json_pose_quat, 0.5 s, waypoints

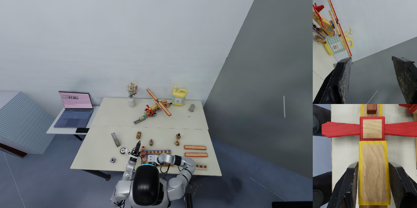R 194 -6 42, 1 49 -87, 100 -2 0, 31. L 289 96 213, 92 -29 28, -34 -16 93, 50. Camera -57 -44 1066, 65 2 -76, 3 -100 -1
{"right": {"position": [0.194, -0.006, 0.042], "rotation": [0.175, -0.689, -0.679, -0.181], "gripper": 0.031}, "left": {"position": [0.289, 0.096, 0.213], "rotation": [0.578, 0.526, 0.289, 0.553], "gripper": 0.050}}

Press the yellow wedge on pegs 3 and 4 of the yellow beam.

{"right": {"position": [0.194, -0.007, 0.049], "rotation": [0.177, -0.691, -0.677, -0.180], "gripper": 0.000}, "left": {"position": [0.289, 0.095, 0.213], "rotation": [0.578, 0.525, 0.290, 0.554], "gripper": 0.051}}
